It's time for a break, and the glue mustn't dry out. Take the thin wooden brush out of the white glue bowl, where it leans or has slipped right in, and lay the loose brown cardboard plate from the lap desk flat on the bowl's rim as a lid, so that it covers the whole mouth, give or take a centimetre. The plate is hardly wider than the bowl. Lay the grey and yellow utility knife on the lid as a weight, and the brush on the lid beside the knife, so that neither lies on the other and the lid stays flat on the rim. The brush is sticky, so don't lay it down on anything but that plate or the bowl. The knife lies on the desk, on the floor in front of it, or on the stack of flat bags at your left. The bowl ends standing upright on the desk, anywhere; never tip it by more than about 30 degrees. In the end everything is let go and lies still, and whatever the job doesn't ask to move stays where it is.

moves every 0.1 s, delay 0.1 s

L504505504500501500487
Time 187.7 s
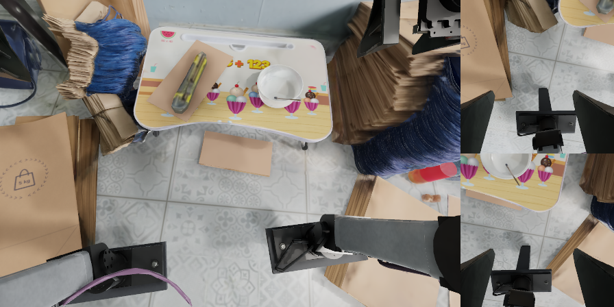C571 R564567319498588548600497509087 L427565299495588548599500511087

L508510508501502500487
R499503501499499499460 L515518515502503500493
R498507502498498498460 L522522518503505500500
R498509503497497498460 L522521515504504500500
R495515506496494496480 L522520514504504500500
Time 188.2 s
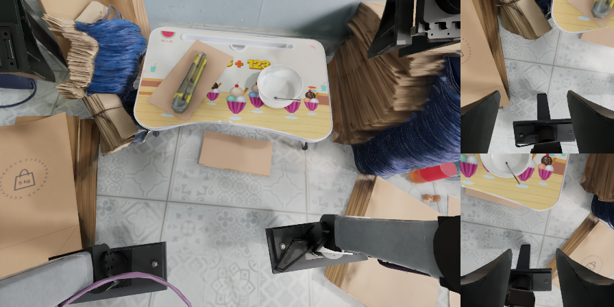C571 R564568318498589546599497510044 L432574305498587549600499506074

R494520509495491494489 L523520515505504500500
R493524509494490493500 L524522517504504500500
R494526510493489492500 L524523517504504500500
R494526510493489491500 L524523518504504500500
R494526510493488491500 L524524517503504500500
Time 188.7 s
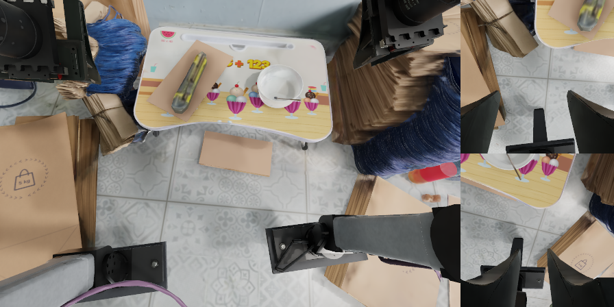C571 R561578321499593537598493521029 L441585314502585553600499498074

R495526510493488491500 L524525518503504500500
R495526510493488491500 L523528520502504500500
R495526511493488491500 L523531520501505500500
R494527511493488491500 L524532519501505500500
R494527511493488491500 L524532519501505500500
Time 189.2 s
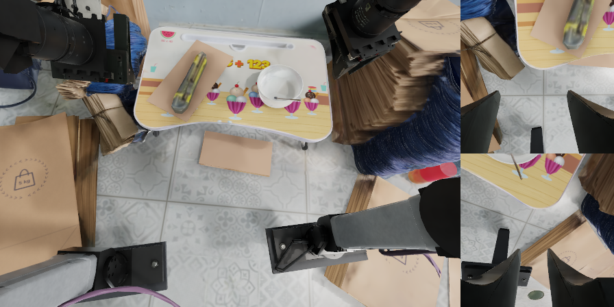C571 R558590324503596527592487536029 L451596323507581558599499490074

R494527510492488491500 L524531519501505500500
R495527510492488491500 L524532520501505500500
R495527510493488491500 L524532520501505500500
R494527510493488491500 L524531519501505500500
R494526510493488491500 L524532518501505500500
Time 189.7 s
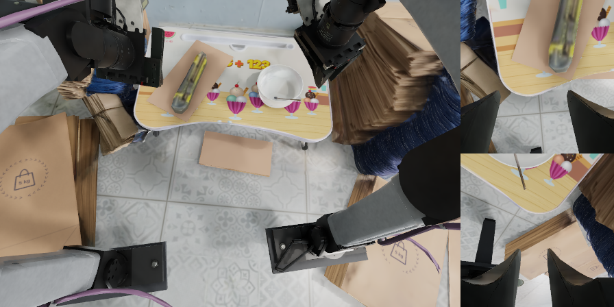C571 R555601328510598516584483551029 L461608333512579560598499482074

R494527511493488491500 L525532519502505501500
R495527511493488491500 L524532518501505501500
R497518507495491494500 L516522510500504501500
R497515507496492494500 L514519509500503501500
R497513507497492495500 L514516512502503500500
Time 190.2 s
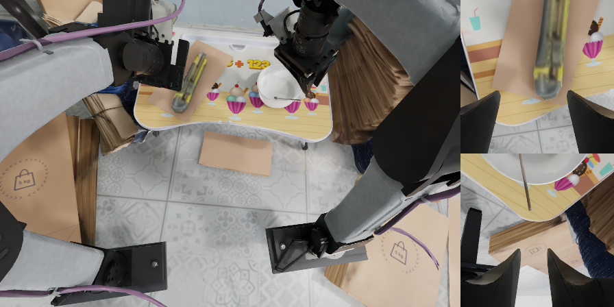C571 R552612330517598507575482563029 L469620340516578561597500476074

R495515508496492495500 L516518513502504500500
R496514508496493495500 L514517510501504501500
R496510508498494496500 L513513508501504501500
R497506509500494497500 L512509508501503500500
R497503509501495497500 L510507508502503500500
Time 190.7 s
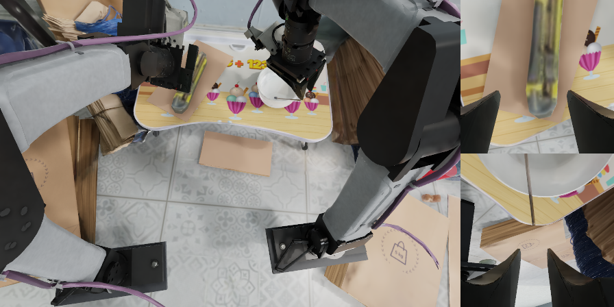C571 R551618331522597501569483570029 L473626344518577561596500473074

R497503509500496497500 L509505508502503500500
R496504509500496498500 L510504508502503500500
R496503510501496498500 L510504508502503500500
R496500510502496498500 L511503509502504500500
R496499510502496499500 L509500508502503500500
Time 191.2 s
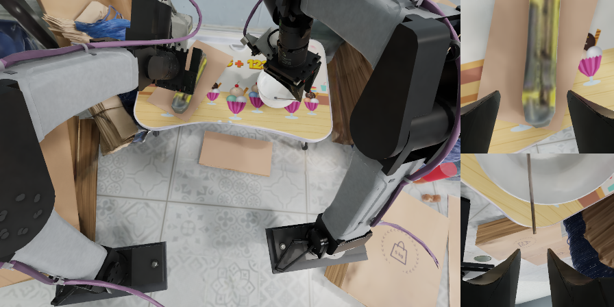C571 R551621331525597499567484573029 L475629345518577561596500472074

R496498510502497499500 L508497508503503500500
R496497510503498500500 L507494508504503500500
R496496510503498500500 L507494508503503500500
R496495510504498500500 L507495506503503501500
R496495510504498500500 L507494506503503501500
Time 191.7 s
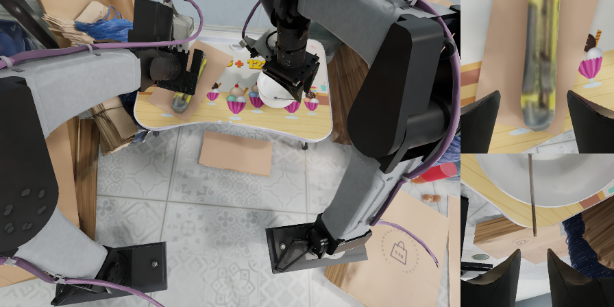C571 R551621332526597499565484574029 L475631346518577561596500471074

R497496508503498500500 L506494506503502500500
R498497505 L503495506
R499499503 L501497504
L500499502
hold
